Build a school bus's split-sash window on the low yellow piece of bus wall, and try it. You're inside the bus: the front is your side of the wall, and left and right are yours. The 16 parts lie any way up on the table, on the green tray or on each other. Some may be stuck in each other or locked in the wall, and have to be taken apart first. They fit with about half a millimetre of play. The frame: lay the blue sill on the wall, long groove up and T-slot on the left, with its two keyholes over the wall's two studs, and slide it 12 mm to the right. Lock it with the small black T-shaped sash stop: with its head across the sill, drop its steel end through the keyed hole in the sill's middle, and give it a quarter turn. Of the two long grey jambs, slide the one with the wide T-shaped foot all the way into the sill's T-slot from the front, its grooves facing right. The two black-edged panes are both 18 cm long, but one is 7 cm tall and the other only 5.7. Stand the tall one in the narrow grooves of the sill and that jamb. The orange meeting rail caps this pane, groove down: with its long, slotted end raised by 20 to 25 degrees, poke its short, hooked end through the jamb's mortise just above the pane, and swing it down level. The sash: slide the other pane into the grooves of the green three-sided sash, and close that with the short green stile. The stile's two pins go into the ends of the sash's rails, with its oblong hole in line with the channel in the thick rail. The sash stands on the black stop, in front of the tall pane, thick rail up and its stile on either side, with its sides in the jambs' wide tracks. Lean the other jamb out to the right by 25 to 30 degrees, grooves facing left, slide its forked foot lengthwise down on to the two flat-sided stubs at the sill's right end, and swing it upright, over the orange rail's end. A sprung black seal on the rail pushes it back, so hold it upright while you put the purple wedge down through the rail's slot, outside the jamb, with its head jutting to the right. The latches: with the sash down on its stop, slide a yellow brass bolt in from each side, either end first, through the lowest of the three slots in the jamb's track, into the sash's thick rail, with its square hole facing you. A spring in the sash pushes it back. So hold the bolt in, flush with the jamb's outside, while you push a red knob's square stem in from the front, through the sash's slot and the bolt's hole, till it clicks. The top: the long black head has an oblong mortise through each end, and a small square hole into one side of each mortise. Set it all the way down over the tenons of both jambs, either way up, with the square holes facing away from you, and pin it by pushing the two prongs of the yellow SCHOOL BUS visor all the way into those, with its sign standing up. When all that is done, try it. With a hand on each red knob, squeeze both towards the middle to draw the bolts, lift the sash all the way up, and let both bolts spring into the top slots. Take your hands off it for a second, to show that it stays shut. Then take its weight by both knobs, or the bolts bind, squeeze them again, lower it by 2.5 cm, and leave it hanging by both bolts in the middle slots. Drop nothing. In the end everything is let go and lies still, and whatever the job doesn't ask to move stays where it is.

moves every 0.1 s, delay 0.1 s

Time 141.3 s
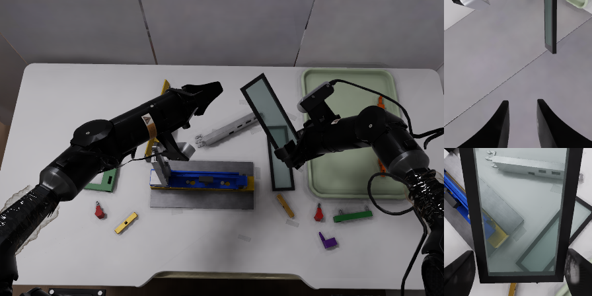C568 R540689326451584523570522568070 L504652339579524557452581532021

R497486502503499501490 L530523491496506498500
R497486502504499501490 L526521489496504500500
R497486502504499501490 L522519488496503500500
R497486502503499501490 L517517490496502501500
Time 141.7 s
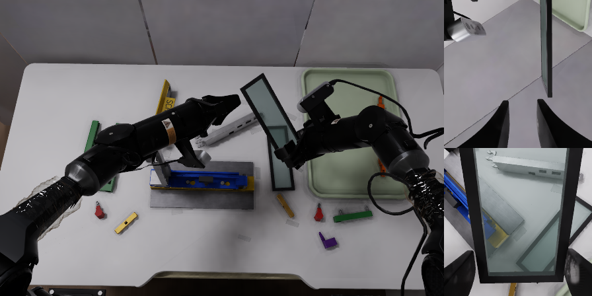C568 R540689326451584523570522568070 L513660337581527551453582531021

R497486502503499501490 L512514493497501501500
R497486502503500501490 L510511493
R497486502504500501490 L509509493498501500500
R497486502504500501490 L508508494497501500500
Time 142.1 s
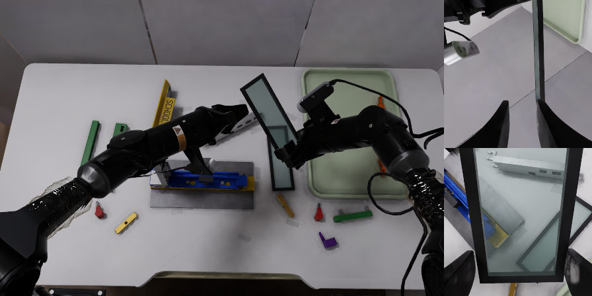C568 R540689326451584523570522568070 L516665335581530550451582530021

R497486502503500501490 L507507494
R498487502503500501490 L507507494497500500500
R498487502503500501490 L507507494
R498487502503500501490 L507507494498501501500
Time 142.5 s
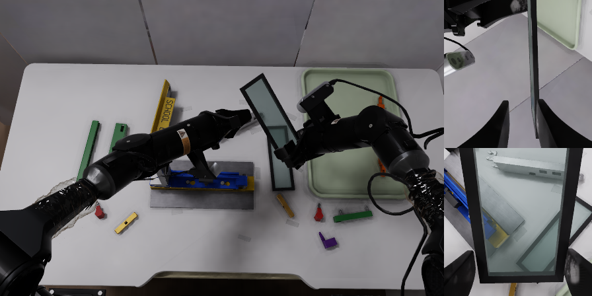C568 R540689326451584523570522568070 L517667334581532549450582529021

R498487502503500501490 L505504495
R498487502503500501490 L504502496
R498488502503500501490 L504500497
R498492501 L504499497
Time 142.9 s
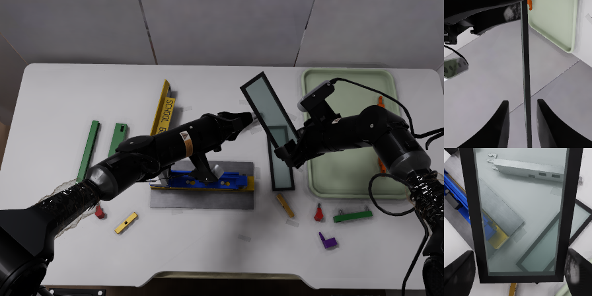C568 R540687327450583525570521569070 L517669333580534549449581528021

R498496500 L504499497
R499498500 L503498496
R499498500 L504498496
R499498500 L504498497
R499498500 L503498497
R499498500 L503498497
R499498500 L503498497
L503498497
L503498497
L503498497
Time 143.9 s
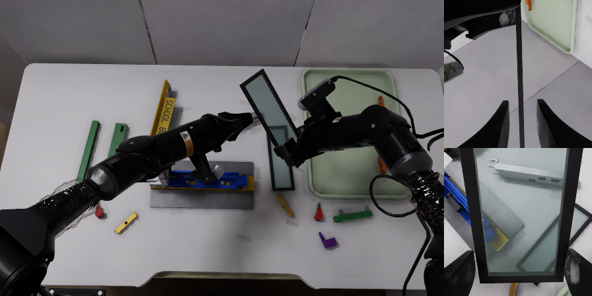C568 R539686327450583526570521569070 L517669333580534549449581528021

L503498497
L503498497
L503498497
L503498497
L502498498
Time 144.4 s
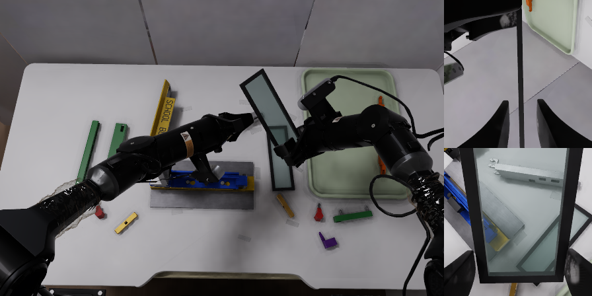C568 R539686327450583526569521569070 L518669333581534548449582527021

L501498499
hold
hold
L501498500
hold
L501498500
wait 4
L504500502
L508502505500500499500
L510504507
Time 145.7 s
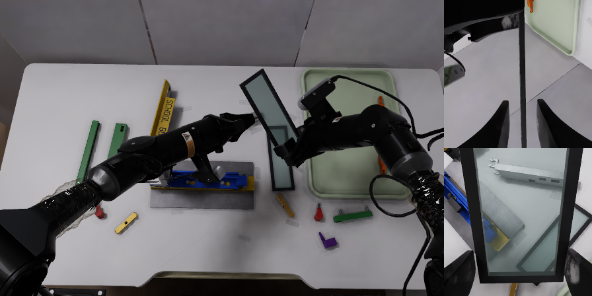C568 R539686327450583526569521569070 L519669333581534548449582528021

L511505508
L511505508
L512505509
L511505509
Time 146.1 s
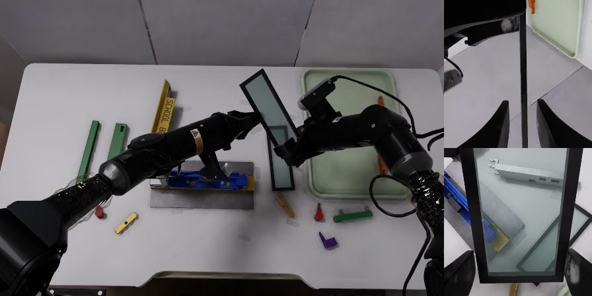C568 R539686327450583526569521569070 L523671335581534547450582528021

L510505509
L506504507
L504505506
L502507505
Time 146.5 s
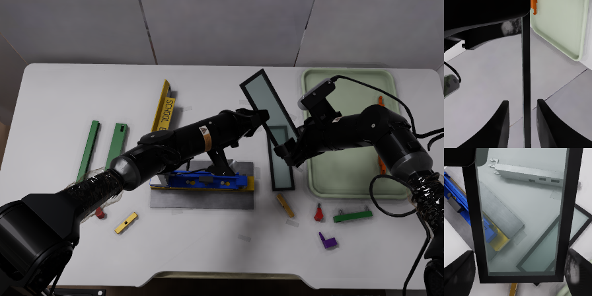C568 R539686327450583526569521569070 L526672337582533547450582528021

L502508505
L501507505
L500503504
L500501503
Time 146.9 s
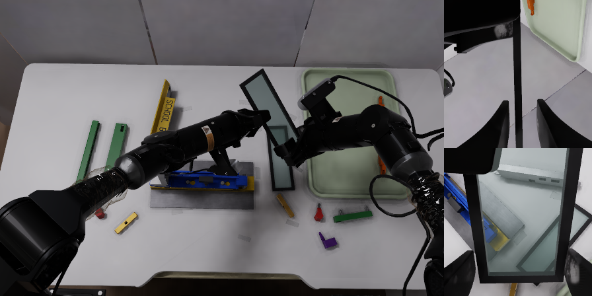C568 R539686327450583526569521569070 L527675338581534547450582528021

L499497502
L499494502
L499495502
L499496502
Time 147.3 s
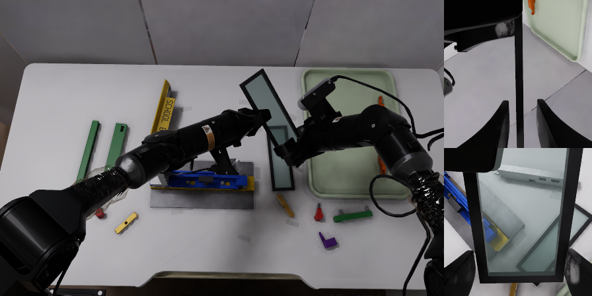C568 R539686327450583526569521569070 L527674338581534547450582527021

L498497501
L498497501
L498497501
L498497501
L498497501
L498497501
L498497501
L498497501
L499497501
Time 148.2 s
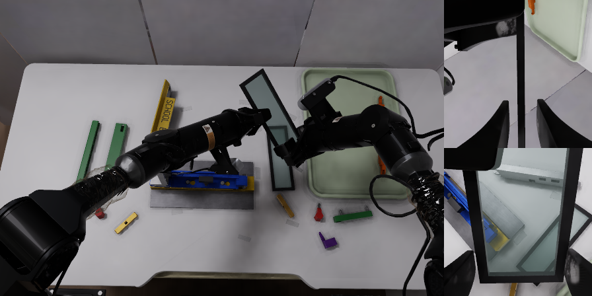C568 R539686327450583526569521569070 L527674338581534548450582527021

L499498501
hold
hold
L500499500500499499479
